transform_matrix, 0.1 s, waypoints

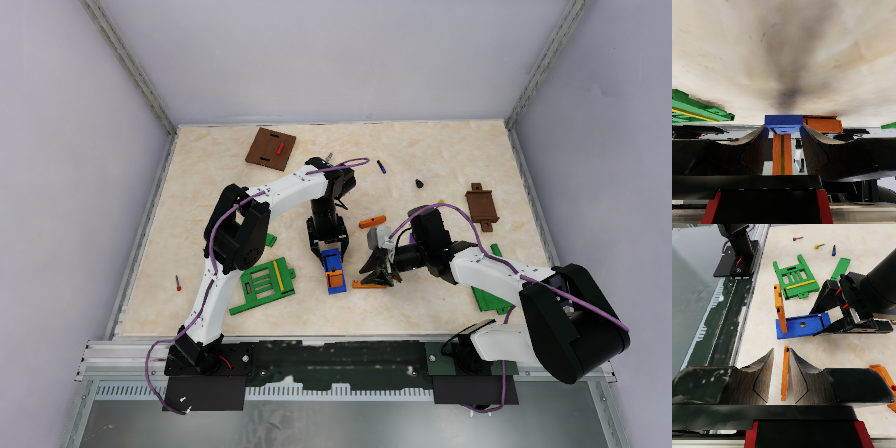R 176 -63 92, -10 93 -34, 99 7 -11, 24. L 244 16 39, -34 -6 -94, 19 -98 0, 46. Camera -108 -19 862, 48 3 -88, 0 -100 -3
right matrix: 0.075 0.992 -0.102 0.176 0.348 0.070 0.935 -0.063 0.934 -0.106 -0.340 0.092; gripper: 0.024
left matrix: 0.921 0.186 -0.343 0.244 0.174 -0.983 -0.064 0.016 -0.349 -0.001 -0.937 0.039; gripper: 0.046

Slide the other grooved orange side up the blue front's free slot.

right matrix: 0.001 0.993 -0.115 0.181 0.336 0.108 0.936 -0.050 0.942 -0.040 -0.333 0.088
left matrix: 0.923 0.181 -0.339 0.244 0.168 -0.984 -0.066 0.016 -0.346 0.004 -0.938 0.039; gripper: 0.034
